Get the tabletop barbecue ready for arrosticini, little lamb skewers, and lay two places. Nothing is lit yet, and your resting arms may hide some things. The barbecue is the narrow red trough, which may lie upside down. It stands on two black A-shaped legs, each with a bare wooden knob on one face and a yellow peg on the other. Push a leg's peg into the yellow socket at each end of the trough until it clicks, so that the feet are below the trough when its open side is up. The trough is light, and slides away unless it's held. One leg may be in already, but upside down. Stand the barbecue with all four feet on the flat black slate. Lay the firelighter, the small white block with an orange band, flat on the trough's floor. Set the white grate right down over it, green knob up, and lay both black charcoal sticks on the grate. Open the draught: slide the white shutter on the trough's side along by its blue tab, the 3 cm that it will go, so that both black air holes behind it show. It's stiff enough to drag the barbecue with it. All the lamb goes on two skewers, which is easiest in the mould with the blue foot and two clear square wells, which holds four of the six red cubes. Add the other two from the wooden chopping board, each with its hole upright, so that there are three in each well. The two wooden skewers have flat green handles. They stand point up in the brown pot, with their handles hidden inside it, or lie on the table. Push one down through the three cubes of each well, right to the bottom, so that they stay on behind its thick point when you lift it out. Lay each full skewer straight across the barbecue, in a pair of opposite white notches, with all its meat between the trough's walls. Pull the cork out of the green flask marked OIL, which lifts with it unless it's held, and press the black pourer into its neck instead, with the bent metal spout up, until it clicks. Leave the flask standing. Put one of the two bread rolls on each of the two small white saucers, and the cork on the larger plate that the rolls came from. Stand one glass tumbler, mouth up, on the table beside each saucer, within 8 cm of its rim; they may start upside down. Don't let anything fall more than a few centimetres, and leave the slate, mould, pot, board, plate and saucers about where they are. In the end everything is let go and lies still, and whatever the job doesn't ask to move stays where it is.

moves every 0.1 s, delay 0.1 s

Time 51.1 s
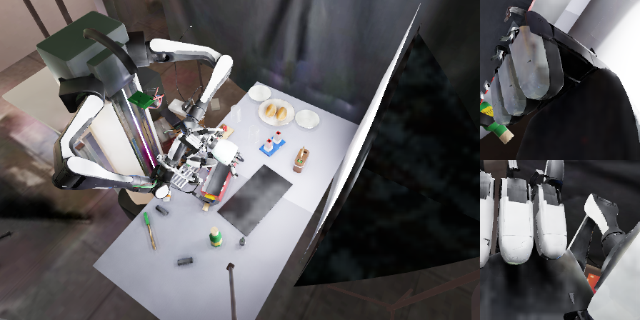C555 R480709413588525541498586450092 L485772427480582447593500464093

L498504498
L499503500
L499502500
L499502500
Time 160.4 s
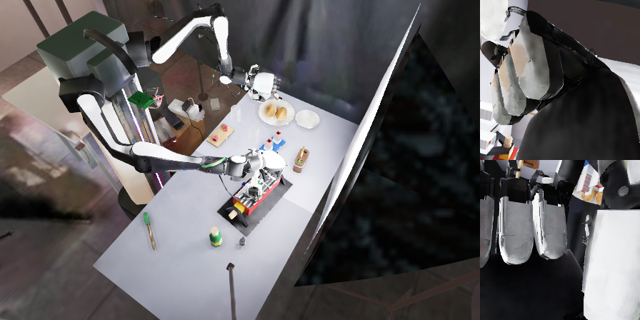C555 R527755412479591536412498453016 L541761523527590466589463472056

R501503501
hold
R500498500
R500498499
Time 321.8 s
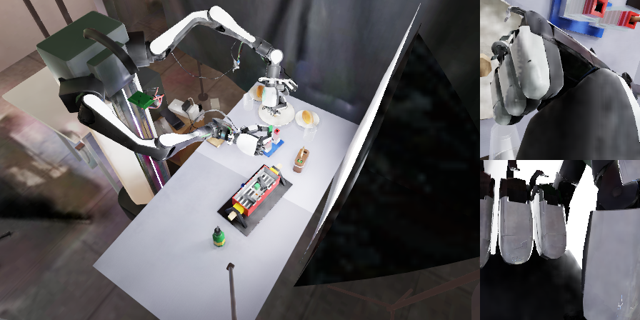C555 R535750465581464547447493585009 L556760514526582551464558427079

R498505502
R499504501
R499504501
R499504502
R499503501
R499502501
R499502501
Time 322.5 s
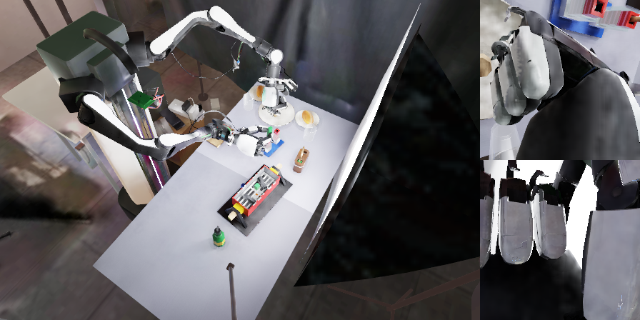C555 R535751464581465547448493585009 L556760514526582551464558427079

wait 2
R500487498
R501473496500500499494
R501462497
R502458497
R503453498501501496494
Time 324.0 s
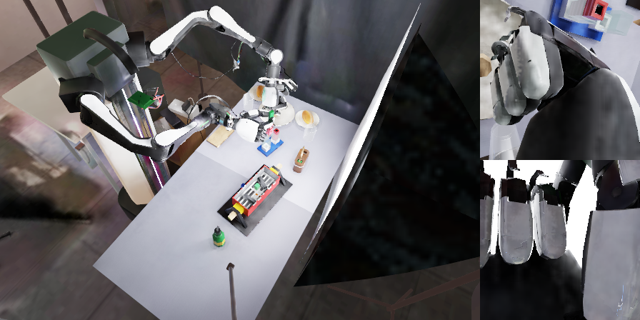C555 R535728466581466548447492584009 L556760514526582551464558427079

R501494496
R501495497
R501497498
hold
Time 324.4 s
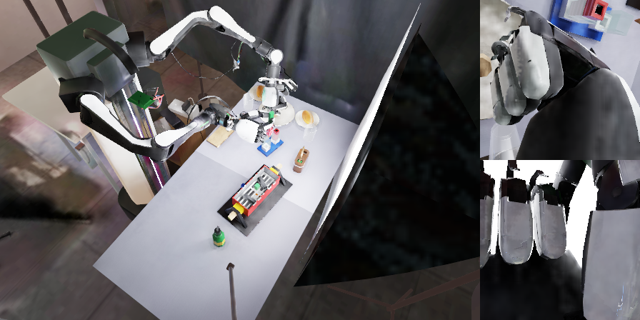C555 R535728465581466548447492584009 L556760514526582551464558427079

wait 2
R498495500496498498494
R497492500491495497494
R493498497488493496494
R490505492486492496494
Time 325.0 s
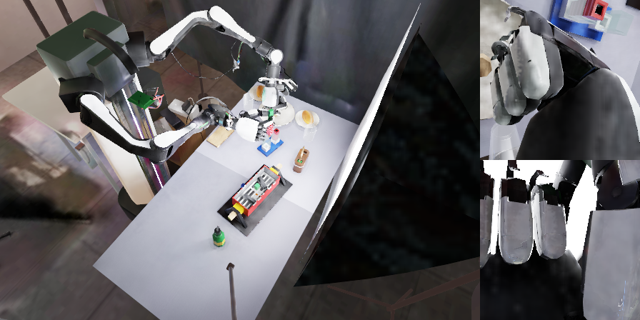C555 R534725465577467554443502582009 L556760514526582551464558427079

R489509489486492496494 L499496485494499503500
R490512487487493498494 L498492471489497506500
R493508489490495498494 L499492469489497506500
R493506489491495498494 L498492467489498506500
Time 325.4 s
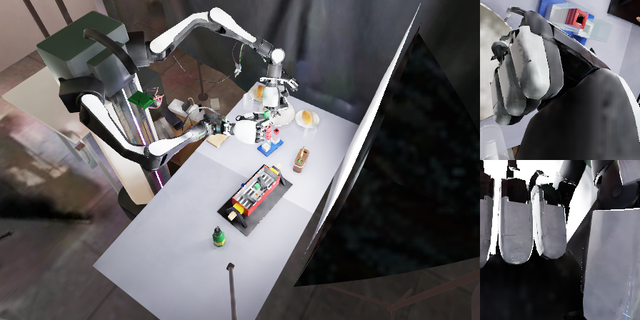C555 R530728463569474568435520574009 L555758508520587545464549421079

R493505491489494497494 L498490465489498506500
R493506490490494498494 L499489466489498506500
R495507488490494498494 L499488465490498506500
R495508487490494498494 L498487464491497506500
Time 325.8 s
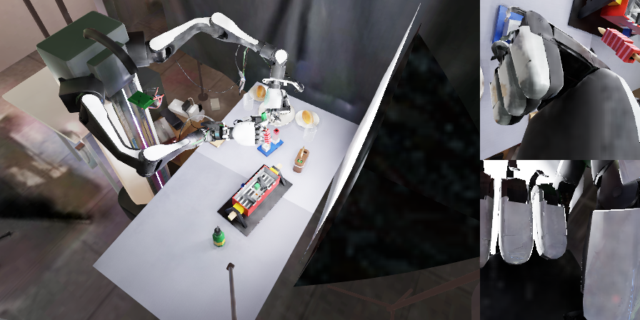C555 R528728461562480576431531565009 L555755498512593534463536414079

R495508487490493499494 L498486461491498506500
R497505490494496500494 L498491475494500504500
R499505489494497500494 L498491475495499503500
R498505490492495499494 L497488471494498505500
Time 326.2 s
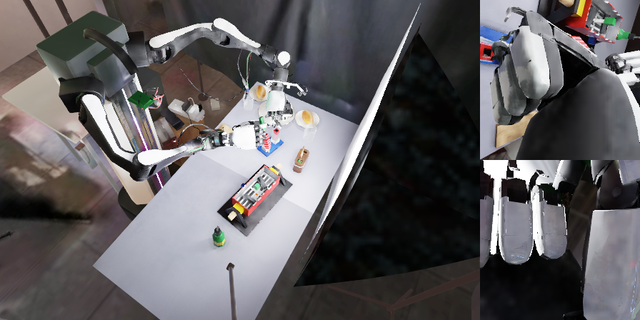C555 R526730458554489583426541554009 L553750484502597524464523410079

R497507488490493499494 L498484464492498506500
R499506488494497499494 L499490475494499503500
R501505486493497500494 L499489474495499503500
R499505489492495500494 L497486471494498505500
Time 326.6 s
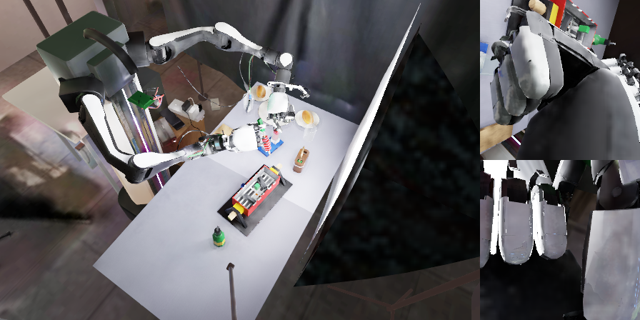C555 R524731456547497588423548543009 L552746474495599516466513407079

R499505487490494499494 L499482465493498505500
R500504488494497499494 L499488475495499503500
R501504487493497500494 L498488474495499503500
R499504488491494500494 L497485470494498505500
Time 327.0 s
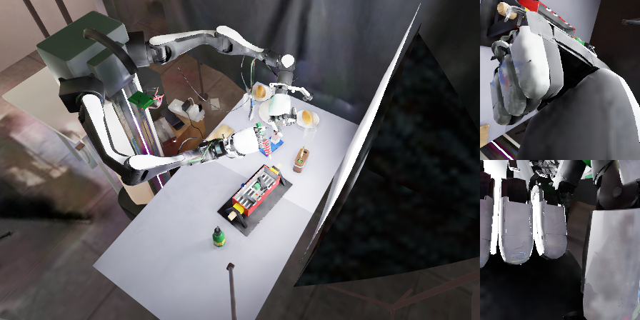C555 R523733453540506591421553531009 L551741464488599508467504406079

R499504486490493500494 L497482466493498506500
R502502486494498500494 L499488477496499503500
R502503485493498500494 L497488475496499503500
R499504488491495500494 L497485471495498505500
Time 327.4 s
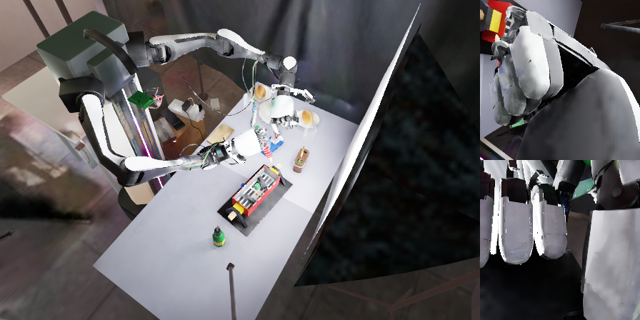C555 R522735450532516593419556519009 L550736454481598501470496405079

R499504486489494501494 L497481466493498506500
R501502487494498501494 L498487476496499503500
R501502486493498500494 L497487475496499503500
R498504488491496500494 L496484471495498505500
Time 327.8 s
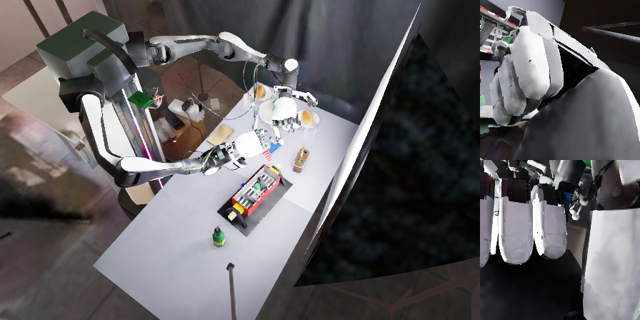C555 R521737447525527593418557506009 L549730444475597495473488405079

R499504486489495500494 L497481467494497506500
R501502488494498501494 L498487477496499503500
R501504485491497501494 L498494488
R497508484487493501494 L499499497
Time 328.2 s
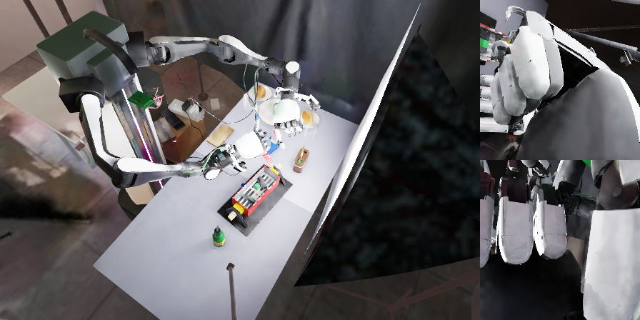C555 R520738444519537591418557495009 L549725435470595488477481405079

R497509480484493501494
R499509477483494501494
R499509477483493500494
R499510479483493500494
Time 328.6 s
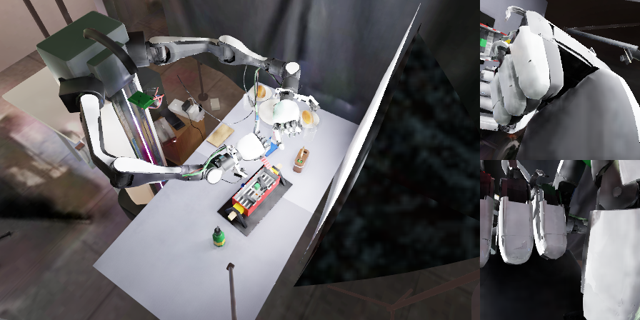C555 R517743438506557582419550470009 L548725434469595488476480405079

R499510482484493500494
R499509486484493499494
R499510487484493499494
R498511488484492500494
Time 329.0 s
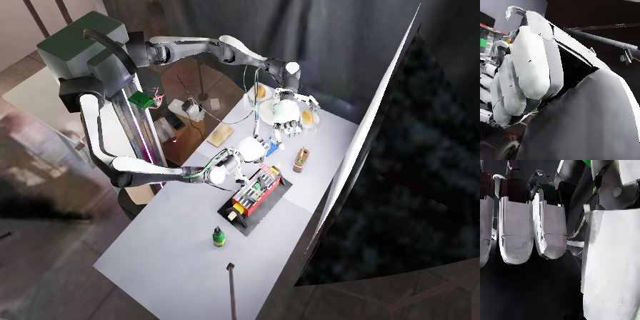C555 R515748432498574568423542452009 L548725434469595488476480405079

R500511490485493499494
R501510494487494499494
R501507499491495500494
R501506501496497500494
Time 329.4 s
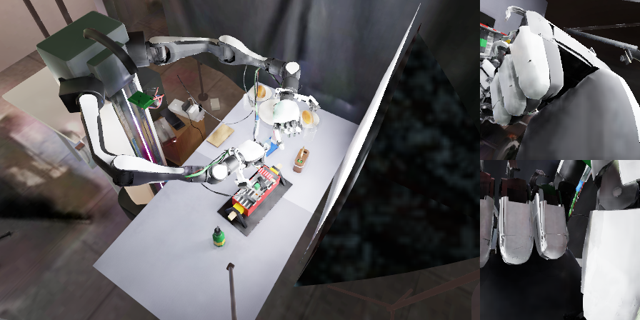C555 R514754427491588548429528435009 L548725434469595488476481405079

R502505502
R501507502
R500508502499500500494
R499510502
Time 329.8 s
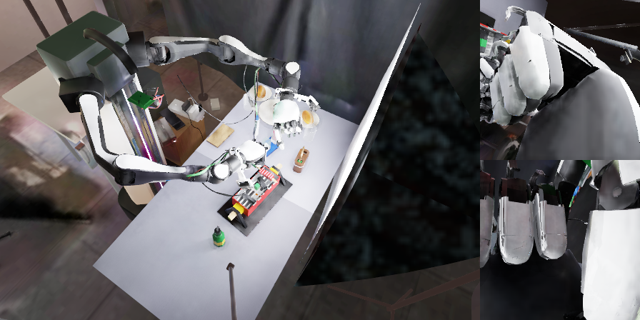C555 R515755427491589546430527433009 L548725434469595488476481405079

R500509502
R500505502
R500502501
hold
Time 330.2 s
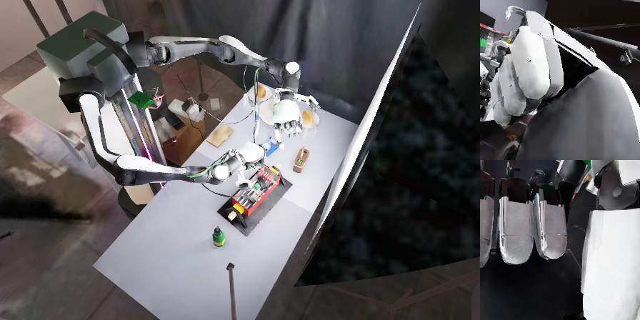C555 R514758427491589544431526433009 L548725434469595488476481405079

hold
hold
hold
hold
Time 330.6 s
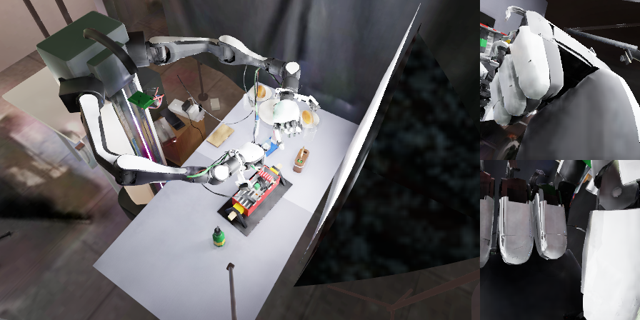C555 R514758427491589545430526433009 L548725434469595488476481405079

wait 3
R500502499
R500504498
R499506498500499500494
R498507498
R499506499
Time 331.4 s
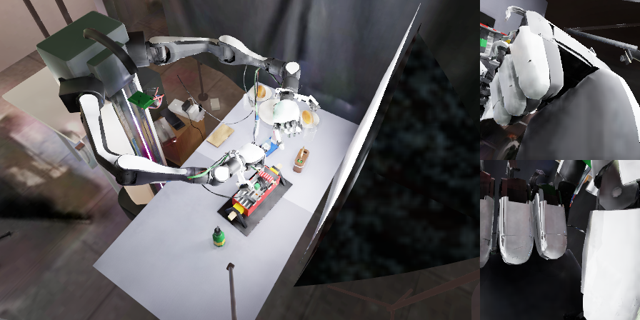C555 R514758426491589545431527433009 L548725434469595488476481405079

R500505499
R499506500
R499507500
R498508500
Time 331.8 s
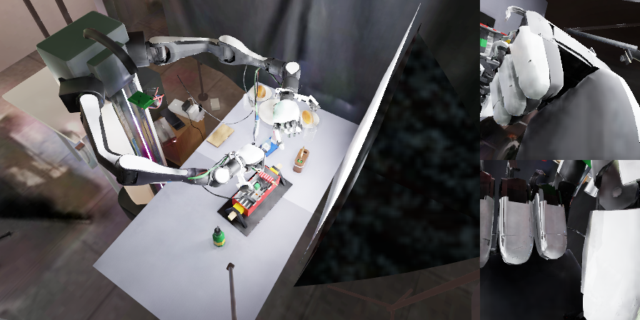C555 R514760426492589545432527432009 L548725434469595488476481405079

R498508499
R498507499
R498505499
R498505499
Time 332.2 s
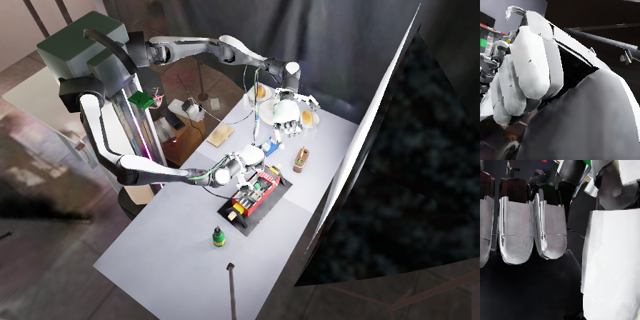C555 R515761427492589545432528432009 L548725434469595488476481405079

R498505499
R498504498
R498505498
R498504499
R498503499
R499502499
R499502499
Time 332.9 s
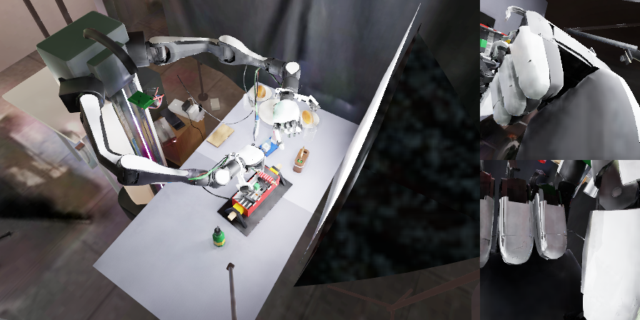C555 R514762427491589545432528432009 L548725434469595488476481405079

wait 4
R500500500499499500530 L506503506498494505460
R500500500499499500530 L511507512497488510460
R501499500500500500522 L516509515497484512466
R502498500501500500514 L517509515497484512483
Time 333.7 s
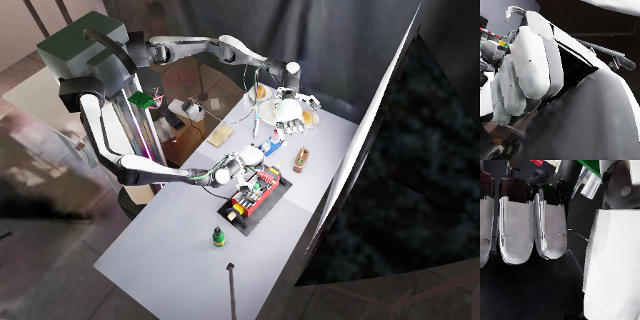C555 R514763427490589544432526432022 L550726436463591482486476404048

R502482499500500499510 L515507513496485511494
R502468498500500499507 L513506511496486511500
R503471497500501498506 L509504508498491507500
R506469502498501495505 L509505508498491507500
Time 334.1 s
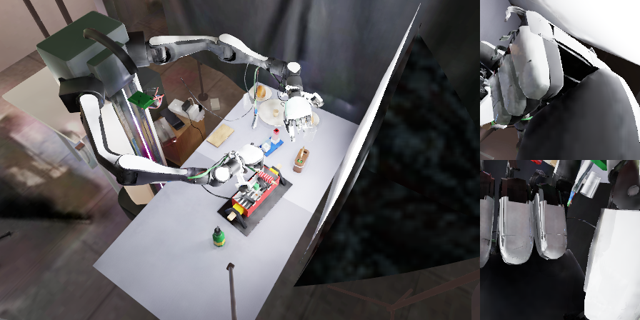C555 R513761426488589543431524431028 L555728440454584471508471404037

R504470506494500494505 L510505508497488511500
R506475521490500491505 L513507510496486512500
R511480533487500487505 L515508511496486511500
R510488539486500487505 L515508512496486512500
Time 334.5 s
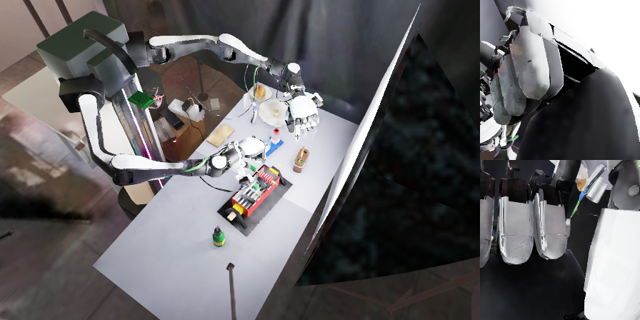C555 R515752426496594535431523432028 L558730443448576461525470408037

R507495545487499488505 L515508512497485512500
R502497541487499488505 L515508511497485512500
R496497536486500487505 L514508511496486512500
R490493532487500487505 L513510508496487512500
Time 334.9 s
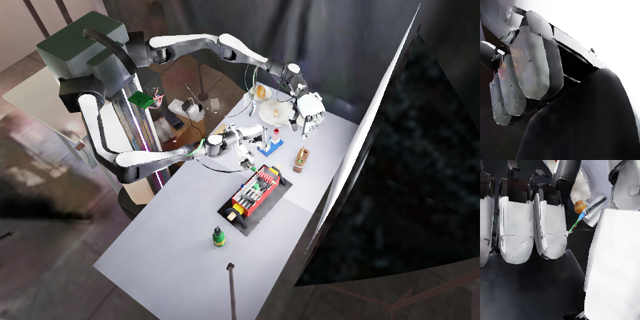C555 R520750439516598511433519428029 L564733447445563445550472418037

R487488532488500486505 L512513506497487512500
R485482533489501486505 L512515505497486512500
R483480536491502486505 L510516503496487512500
R482479538492501484505 L508519501496487513500
